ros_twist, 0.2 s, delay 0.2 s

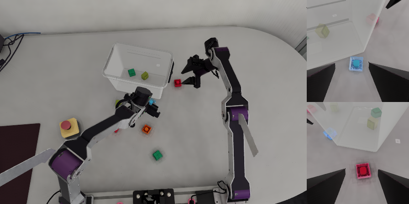R 523 -169 74, 7 64 -77, 99 -10 0, 57. L 410 7 76, 59 -28 -76, -54 -83 -12, 57. Camera 18 -15 923, 41 0 -91, -5 -100 -2

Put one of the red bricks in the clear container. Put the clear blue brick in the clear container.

right_twist: {linear: {x: -0.004, y: 0.000, z: -0.002}, angular: {x: 0.00, y: 0.00, z: 0.00}}
right_gripper: {position: 0.058}
left_twist: {linear: {x: -0.002, y: 0.001, z: -0.004}, angular: {x: 0.00, y: 0.00, z: 0.00}}
left_gripper: {position: 0.058}
